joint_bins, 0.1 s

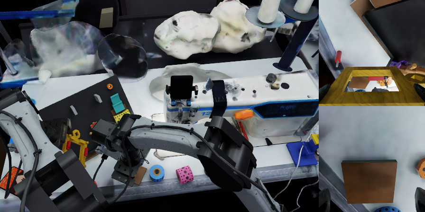R joints 58 126 100 -63 0 -2, 228 149 36, 2 1 -100, 86 -50 1, 89. L joints 33 94 83 -80 15 -49, 262 327 155, 12 -24 -96, 98 -12 15, 81. Camera -95 109 820, 58 -7 -81, -13 -99 0

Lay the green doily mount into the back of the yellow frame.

128 128 126 130 128 128 230 128 128 128 128 128 128 175
